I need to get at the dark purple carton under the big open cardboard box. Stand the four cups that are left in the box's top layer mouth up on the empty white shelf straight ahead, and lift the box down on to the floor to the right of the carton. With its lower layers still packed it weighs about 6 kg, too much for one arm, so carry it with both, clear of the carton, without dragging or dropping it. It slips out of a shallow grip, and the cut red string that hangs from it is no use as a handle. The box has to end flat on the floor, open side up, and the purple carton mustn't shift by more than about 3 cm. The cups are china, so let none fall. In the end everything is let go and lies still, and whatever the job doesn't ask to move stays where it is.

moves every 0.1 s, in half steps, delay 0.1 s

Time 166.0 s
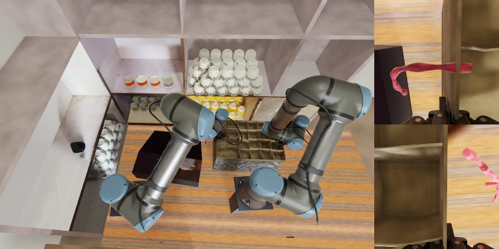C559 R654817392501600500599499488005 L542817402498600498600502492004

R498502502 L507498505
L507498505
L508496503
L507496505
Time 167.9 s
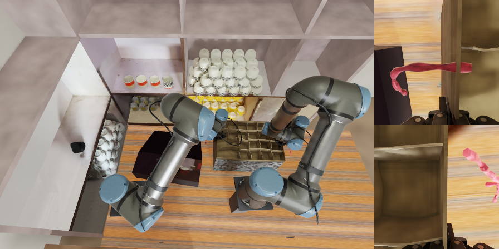C559 R654818392501600500599499488005 L542817402499600498600501492004

L503498505
R500502502 L505498505
L505498505
L505500505
R500502502 L503498505
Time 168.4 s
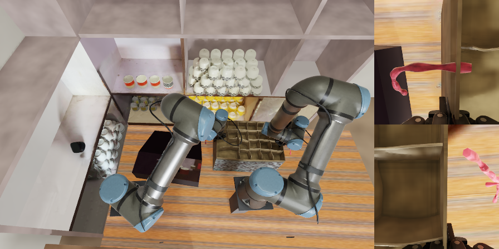C559 R654819392501600500599499488005 L542818402499600498600501492004

L503498505
L503498505
R500500502 L505498505
R500502502 L503500505
L503500505
R499502504 L504498503
L503498505
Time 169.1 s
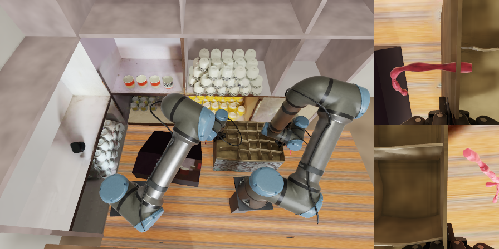C559 R654819392501600500599499488005 L542819402499600498600501492004

R499502504 L504498503
L504500503
L504500503
R500502502 L503500505
L503498505
L505498505
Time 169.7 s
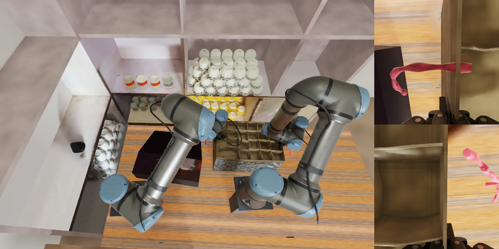C559 R654820392501600500599499488005 L542819402499600498600501492004

L505498505
L505498505
L504498503
L504496503
L504496503
L504496503
L504496503
L504496503
L504498503
L504498503
R500500502 L504498503
L504498503
R500502502 L504500503
L504500503
L504500503
L503498505
L503498505
L503498505
L503498505
L503498505
L503498505
L504498503
R499500504500500500521 L504498503500500500520
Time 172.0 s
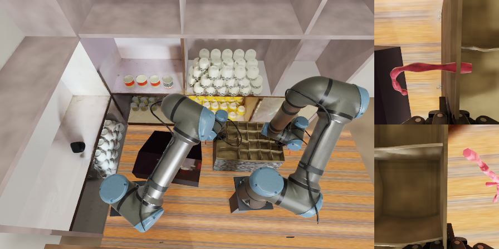C559 R654820392501600500599499488005 L542820402499600498600501492004

R499500504500500500521 L503498505500500500520
R500500502500500500521 L503498505500500500520
R498500498498500500510 L498500498500500500508
hold
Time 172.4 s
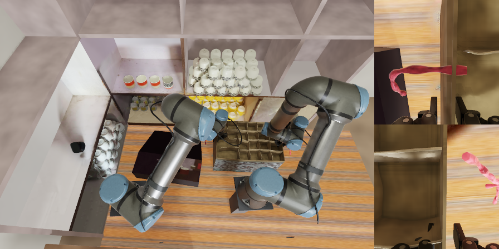C559 R654820392501600500599499488025 L543819403499600499600501492024

hold
hold
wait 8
R500482500 L500482502
R500464500 L500464502
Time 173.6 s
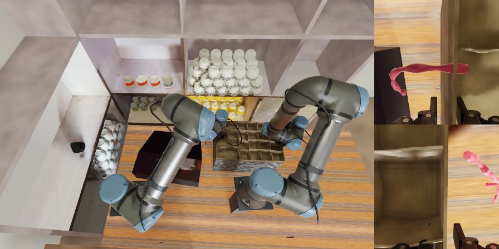C559 R654820392501600499599499488025 L543819402499600499600501492024

R500428498 L500428500
R500406498 L498408498
R500384498500500500540 L498384498500500500540
R500378498500500500540 L498378498500500500540
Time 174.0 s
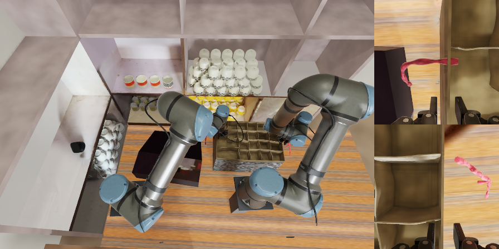C559 R654807392501600499599499488025 L543806403499600499600501492025

R500382498500500500540 L498382500500500500540
R500388498500500500540 L498390500498500502540
R500418498500500500537 L498418498498500502534
R500440498500500500525 L500440500500500500521
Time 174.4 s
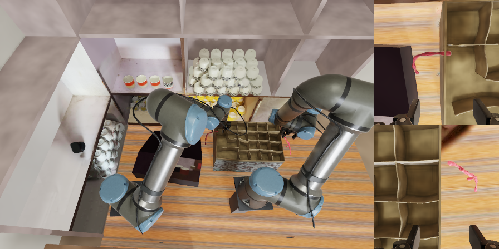C559 R654785392501600500599499488068 L543785403499600498600501492072

R500476498500500502513 L500474500500500500508
R500490498 L498490498
hold
hold
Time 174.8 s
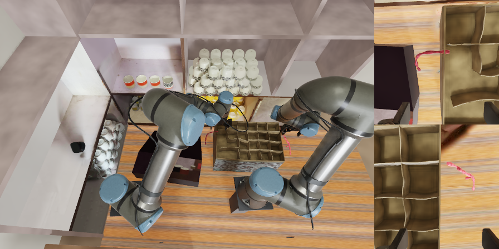C559 R654780392500600500599500488087 L543779403499600498600501492087

hold
hold
hold
hold
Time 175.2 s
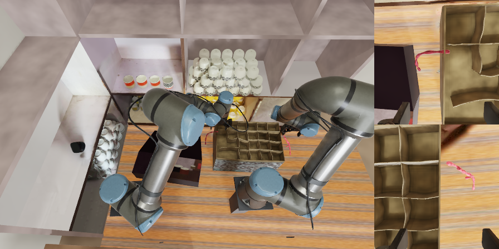C559 R654780392500600500599500488087 L543779403499600498600501492087

hold
hold
hold
hold
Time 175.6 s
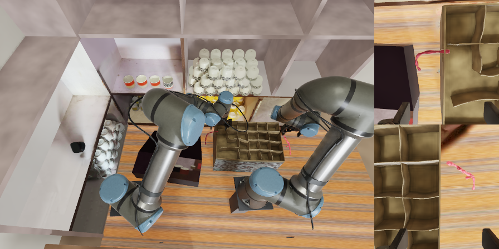C559 R654780392500600499599500488087 L543779403499600498600501492087

hold
hold
hold
hold
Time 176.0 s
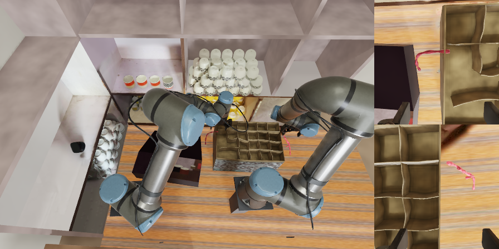C559 R654780392500600499599500488087 L543779403499600498600501492087

done
